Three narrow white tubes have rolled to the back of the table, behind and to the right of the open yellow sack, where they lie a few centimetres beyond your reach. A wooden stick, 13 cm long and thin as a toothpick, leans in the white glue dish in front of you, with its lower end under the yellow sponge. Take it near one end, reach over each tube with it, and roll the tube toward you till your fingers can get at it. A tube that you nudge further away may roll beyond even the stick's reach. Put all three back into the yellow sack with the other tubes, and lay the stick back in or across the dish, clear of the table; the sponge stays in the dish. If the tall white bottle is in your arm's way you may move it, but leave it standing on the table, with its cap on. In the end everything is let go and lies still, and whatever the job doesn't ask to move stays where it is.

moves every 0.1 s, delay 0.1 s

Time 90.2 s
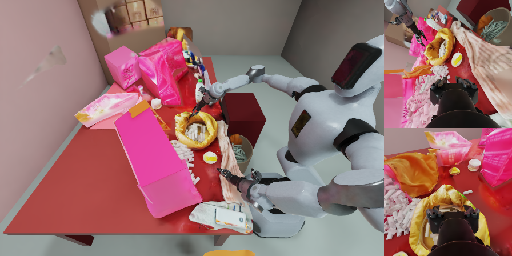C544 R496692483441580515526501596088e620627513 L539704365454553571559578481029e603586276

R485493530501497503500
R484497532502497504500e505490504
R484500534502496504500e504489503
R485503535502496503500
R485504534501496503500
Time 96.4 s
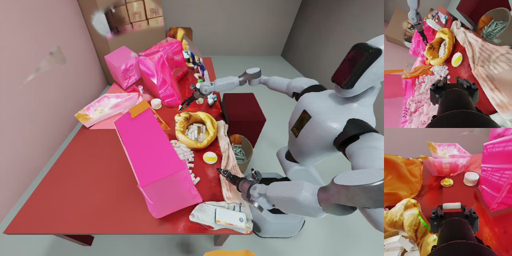C544 R475704517430571509512499599064e615630510 L539704365454553571559578481029e603586276

R519466460498502497490
R517472464498501498490
R509483481
R502493491e501493501
Re499494500
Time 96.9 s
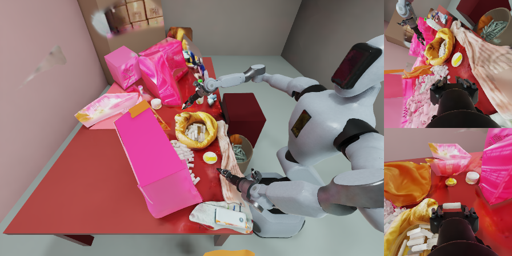C544 R482694504433573510516501599064e621626514 L539704365454553571559578481029e603586276

R500498500
hold
hold
hold
hold
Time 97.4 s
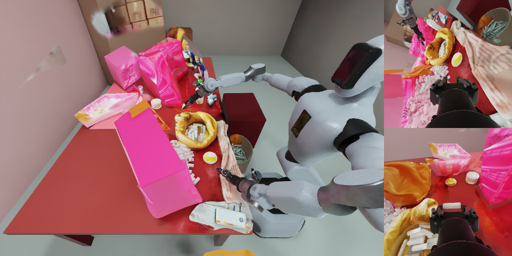C544 R482693504433573510516501599064e621625514 L539704365454553571559578481029e603586276

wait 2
R506495492500502499490
R512490484500503498490
R515489475500502497490
R517493474499502497490
R518497474499502497490e502492502
R518499475500503497490e501491501
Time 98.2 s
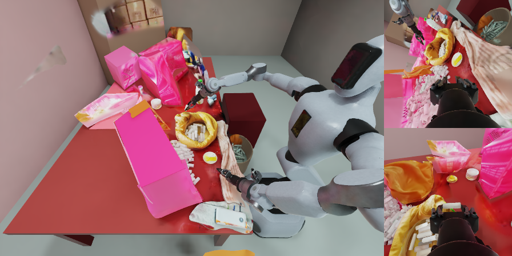C544 R490690494437577513522502598064e622624515 L539704365454553571559578481029e603586276

R518502475500503497490
R518504473500503497490
R518507474500503497490
R518510473499502497490
R517514476499502497490
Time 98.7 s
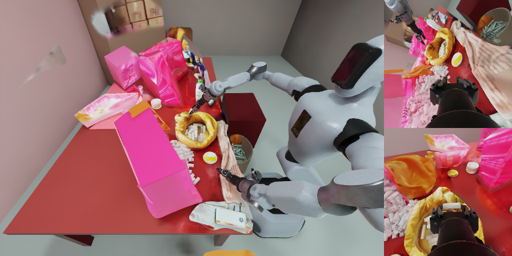C544 R499692483442580516528501596064e621623515 L539704365454553571559578481029e603586276

R516516478500502497490
R514521481500502498490
R512524484500501498490
R512529486500501497490
R511530486500502498490
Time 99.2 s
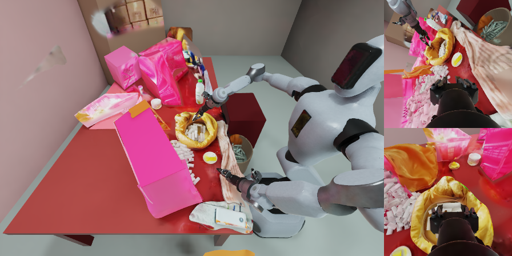C544 R505702474445582518532501595064e619626513 L539704365454553571559578481029e603586276

R512532487500502498490
R512533487500501498490
R511533487500501498490
R511531488500501498490
R508520492
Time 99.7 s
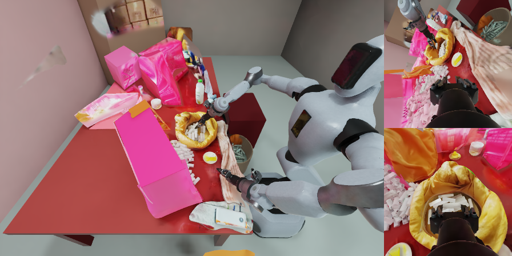C544 R510717468448583519535501594064e617630511 L539704365454553571559578481029e603586276

R506516495500501498490
R504515495
R505516494
R505514497501501499490
R503511497
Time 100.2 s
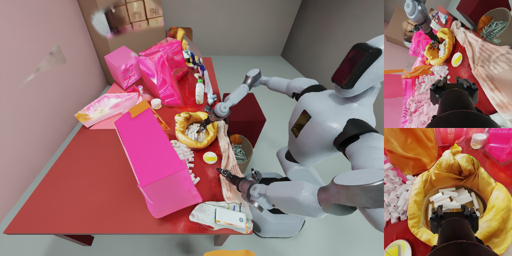C544 R512723465450584519536501593064e615633509 L539704365454553571559578481029e603586276

R503509498e500509497
R503508499e501508498
R503507498
R501506498500501499490
R502507498
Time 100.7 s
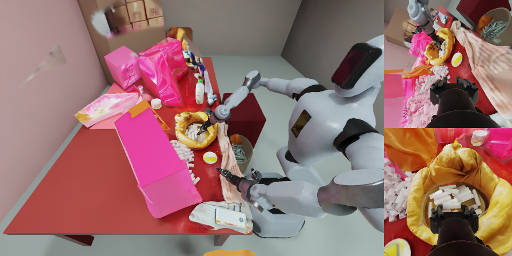C544 R513726464450584520537500593064e615636508 L539704365454553571559578481029e603586276

R502506499
R502504500500500500518
R501502501500500500518
R501502501500500500514
hold
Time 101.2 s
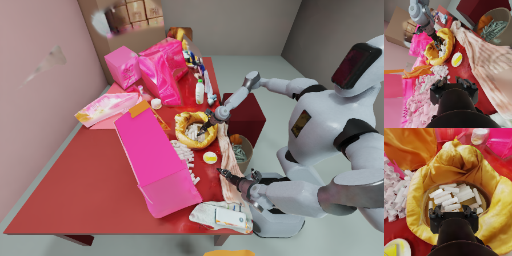C544 R513727463451585520537500593080e614636508 L539704365454553571559578481029e603586276

hold
hold
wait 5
R502483500500500500509
R505466500500500500509
R508451496501500502507
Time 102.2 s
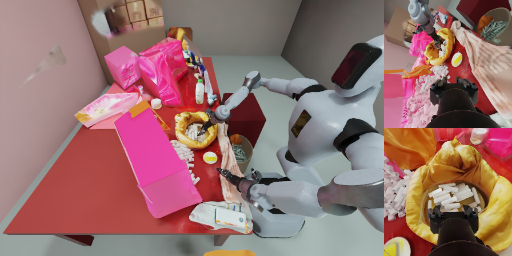C544 R515723464451585520538500593087e616635509 L539704365454553571559578481029e603586276

R513448492501500504500
R517449487501499505500e514494510
R518450487502499506500e513495509
R517459487501499505500
R515466489501499504500
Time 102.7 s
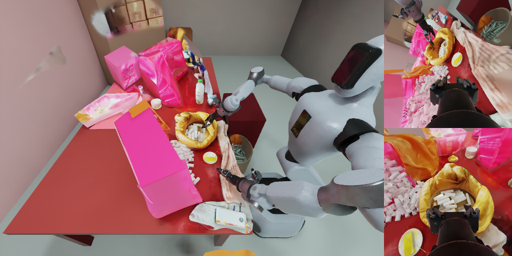C544 R523699460445580523538500593088e621630513 L539704365454553571559578481029e603586276

R507479494
R502492496
hold
hold
hold
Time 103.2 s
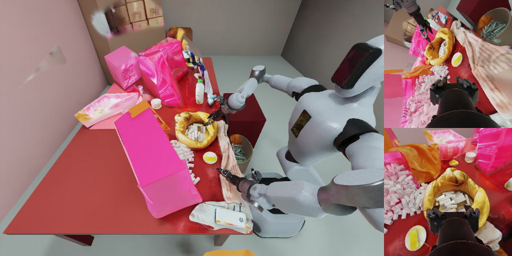C544 R525694459443579523537500593088e622628514 L539704365454553571559578481029e603586276

hold
hold
hold
hold
hold
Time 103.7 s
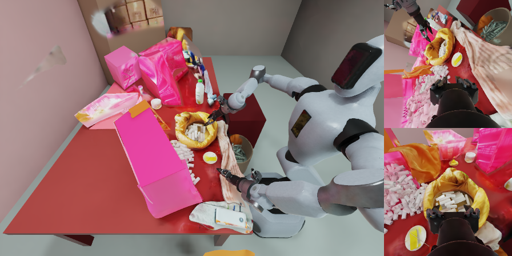C544 R525694459443579523537500593088e622628514 L539704365454553571559578481029e603586276

hold
hold
hold
hold
hold
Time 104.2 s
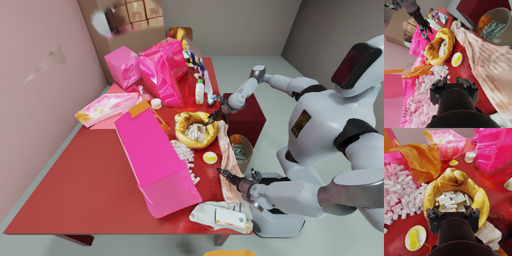C544 R525694459443579523537500593088e622628514 L539704365454553571559578481029e603586276

done
